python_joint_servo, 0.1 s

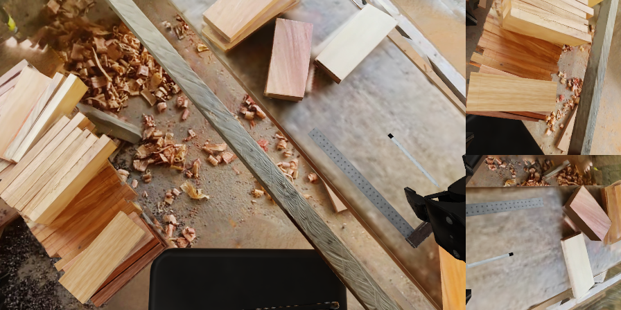R joints 73 -62 -92 -147 -122 69 -25, 277 -321 411, 55 21 -81, 37 -93 0, 105. L joints 60 14 55 -149 -5 36 -79, 167 392 264, 44 -37 -82, -67 -75 -3, 105. Camera 191 18 1119, 22 -3 -98, -12 -99 0
right.servo_j([1.276, -1.089, -1.605, -2.566, -2.135, 1.196, -0.441])
right.gripper.move(0.105)
left.servo_j([1.046, 0.241, 0.963, -2.605, -0.081, 0.635, -1.384])
left.gripper.move(0.105)

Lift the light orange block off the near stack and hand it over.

right.servo_j([1.313, -1.125, -1.589, -2.597, -2.184, 1.138, -0.519])
left.servo_j([1.142, 0.311, 0.811, -2.558, -0.135, 0.567, -1.264])
